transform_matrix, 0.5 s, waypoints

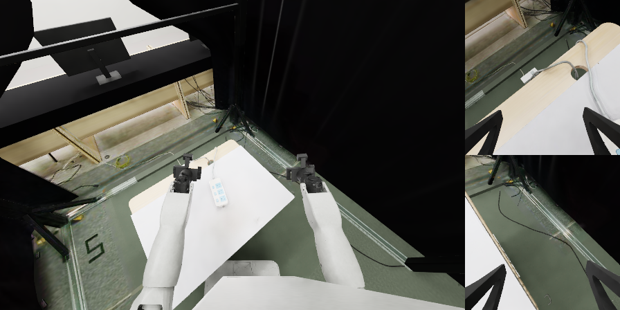R 586 -280 166, 77 -6 -64, 2 -99 12, 90. L 589 298 171, 77 12 -62, 0 -98 -19, 89. Base. Camera 161 61 903, 57 0 -82, 0 -100 -1
right matrix: 0.638 0.025 0.770 0.586 0.111 -0.992 -0.060 -0.280 0.762 0.123 -0.635 0.166; gripper: 0.090
left matrix: 0.633 0.005 0.774 0.589 -0.143 -0.982 0.122 0.298 0.761 -0.188 -0.621 0.171; gripper: 0.089
base: 0.000 0.000 0.000

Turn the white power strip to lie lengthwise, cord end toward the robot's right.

right gripper: 0.089
left matrix: 0.514 0.104 0.851 0.548 -0.049 -0.987 0.150 0.197 0.856 -0.119 -0.503 0.141
